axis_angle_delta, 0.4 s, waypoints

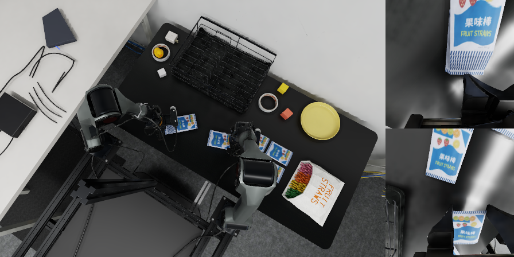R 277 -184 53, -3 -1 -100, -96 -28 3, 72. L 191 139 18, 5 -6 -100, -79 -61 0, 0. Camera 54 -104 1081, 18 11 -98, 48 -88 0

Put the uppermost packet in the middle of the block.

right position: -1.1 -9.7 -0.4; rotation: 0.03 -0.01 -1.00 12.0; gripper: 6.6
left position: 0.2 -0.1 -0.2; rotation: 0.01 -0.54 -0.84 0.1
